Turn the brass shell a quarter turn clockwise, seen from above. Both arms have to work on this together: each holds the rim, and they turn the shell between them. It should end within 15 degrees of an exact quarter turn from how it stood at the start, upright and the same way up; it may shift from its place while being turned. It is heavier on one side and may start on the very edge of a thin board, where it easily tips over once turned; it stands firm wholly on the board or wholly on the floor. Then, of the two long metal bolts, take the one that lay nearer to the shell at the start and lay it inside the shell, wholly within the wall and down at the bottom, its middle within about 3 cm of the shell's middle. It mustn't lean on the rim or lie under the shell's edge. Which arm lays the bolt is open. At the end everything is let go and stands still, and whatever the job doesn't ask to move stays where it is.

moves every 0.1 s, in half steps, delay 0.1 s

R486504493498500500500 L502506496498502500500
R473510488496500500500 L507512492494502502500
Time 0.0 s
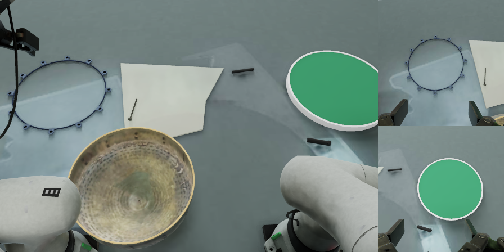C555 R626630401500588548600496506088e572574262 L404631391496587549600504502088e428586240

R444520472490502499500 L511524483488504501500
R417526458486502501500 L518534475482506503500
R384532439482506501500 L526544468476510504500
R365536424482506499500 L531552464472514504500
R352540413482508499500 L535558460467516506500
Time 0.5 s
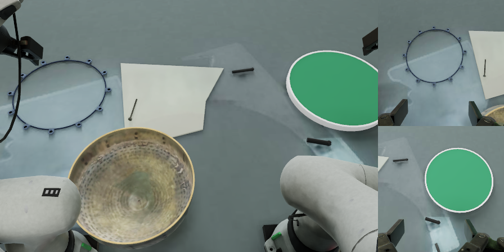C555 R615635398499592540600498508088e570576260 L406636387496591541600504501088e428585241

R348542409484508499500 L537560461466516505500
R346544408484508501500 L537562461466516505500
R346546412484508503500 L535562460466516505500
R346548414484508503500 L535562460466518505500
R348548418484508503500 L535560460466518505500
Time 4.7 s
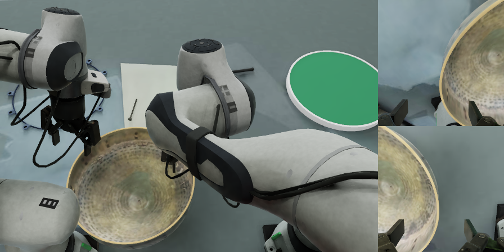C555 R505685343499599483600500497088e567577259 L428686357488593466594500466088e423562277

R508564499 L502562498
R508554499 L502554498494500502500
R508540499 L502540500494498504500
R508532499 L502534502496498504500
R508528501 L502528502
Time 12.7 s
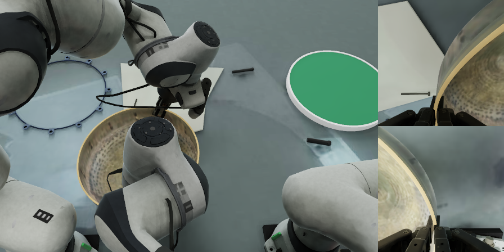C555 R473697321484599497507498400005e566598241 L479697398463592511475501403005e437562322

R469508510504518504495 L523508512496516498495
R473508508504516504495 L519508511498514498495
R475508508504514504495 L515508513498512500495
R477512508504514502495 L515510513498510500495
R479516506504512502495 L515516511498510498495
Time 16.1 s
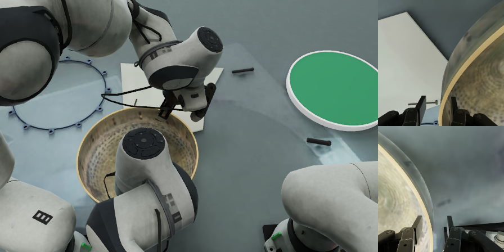C555 R469702321483599499497499400040e562604239 L482702401465593512466500406040e439564327

R500498506 L498496494
R502500504 L496496496
L494496496
R502484504 L492476493
R502466506502500500500 L491458491502498502500
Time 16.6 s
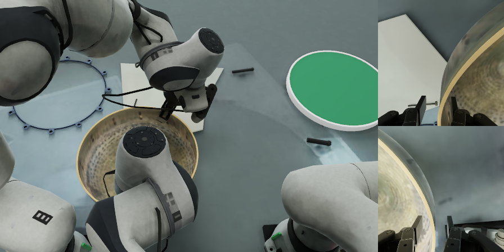C555 R468701322482598500497500400040e562603239 L483702400464593512466499406040e439563326

R504432506 L491426491504490500500
R506406500 L492400493504486498500
R527384510 L486388503507464492500
R546376523 L477390514509446487500
R580404552 L462414531511430483500
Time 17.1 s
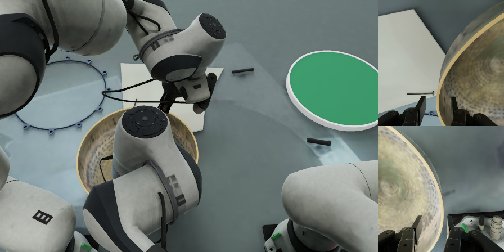C555 R468686325481598501498501400040e565601240 L482690400464593510476501403040e437561320

R609436578498504496500 L446442548511420481500
R631470596500502494509 L438472558511416481500
R643488605500500494509 L435494561509414481500
R644492607500498494516 L439512562509412481500
R642492607498498494508 L449526562510412479500
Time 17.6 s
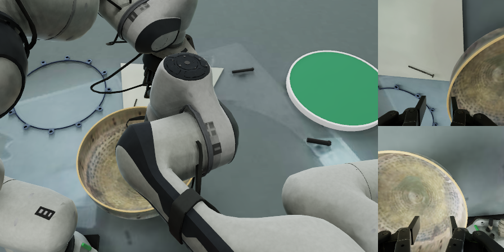C555 R485674341480598502496501400049e568597242 L471681408472596502524509403040e432560316

R638490609498498494515 L459546563512414479500
R636488606496500496508 L465560562512414479500
R635488606496500496515 L470572558512414479500
R635490604494498496508 L472578554510414479500
R631494602492498495515 L474582550510414479500
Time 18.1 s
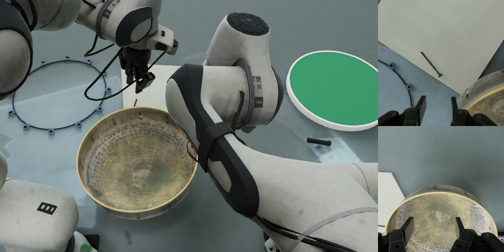C555 R509669363481598505496504400067e561593246 L461689417484599497571510430040e431561323

R627496600490498495508 L475584546512414479500
R612502591488498497513 L477578540511420481500
R598502585488496499506 L480572533509428483500
R575502574488496499508 L482564527507448486500
R558504562488496499500 L482560525507464490500
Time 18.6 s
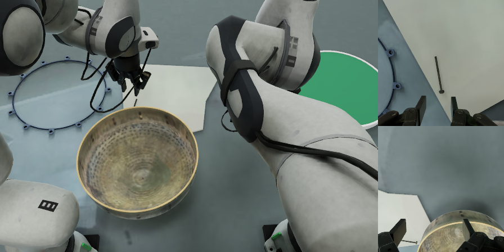C555 R532666381483598506495505400084e550586255 L457702423496600498596503471040e430565333

R539506545490496499500 L486550521504478494500
R526508534490494499500 L491542517502486496500
R517510519492494499500 L495528514502490496500
R509510511492494499500 L497516512502492496500
R508512507492496499500 L499506514502492498500
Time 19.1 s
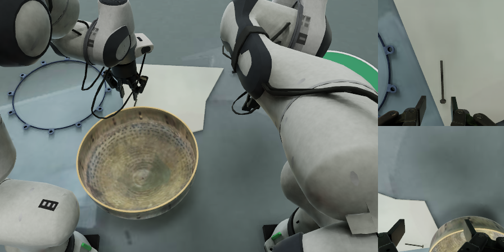C555 R538665388482598504495504400087e547579265 L454710425499600498598501480040e429567339

R508512505492496497500 L499504512502492498500
R508512505492496497500 L499502512502492498500
R508512505492496497500 L499502512502494498500
R504512504494496500500 L499504512502494498500
R502510504494498502500 L499504510
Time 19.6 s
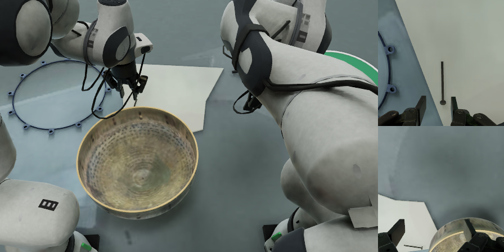C555 R539665388483599503496503400087e548578266 L454710426499600499598501482040e429567339

R500508504 L502504506
R500504502 L502504504
hold
hold
hold
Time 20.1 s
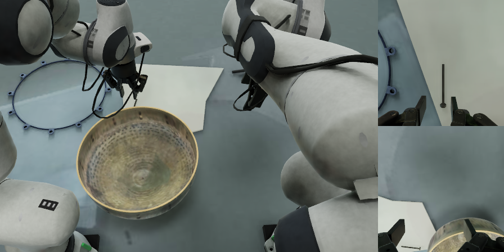C555 R539667389482598500497499400087e548575270 L454711427500600499599500484040e429568340

R500498496
R502498496
R502498496
R502498496
R502498496
R502498496
R502498496 L504518498
R502498496 L506538496
R500500496 L506560496
R500500496 L506572494
R500502494 L504572494500498502500
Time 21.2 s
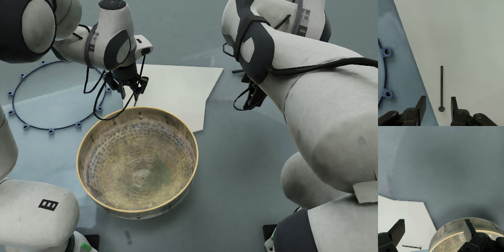C555 R539666389482598501497501400087e548575269 L455716427501600500599499484040e430570343

R500504494 L502562496
R500504496 L498542498
L496530502
L496522504
L496518506
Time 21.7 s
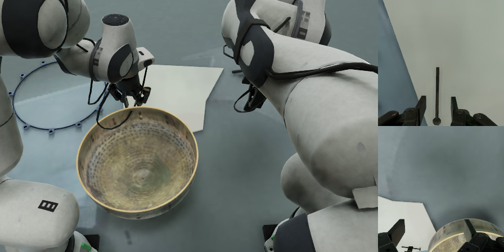C555 R540667388483598501497500400087e548576269 L456725426502600499599498486040e431573349

L496520504
L496522504
L496524504
L496522504
L496516504
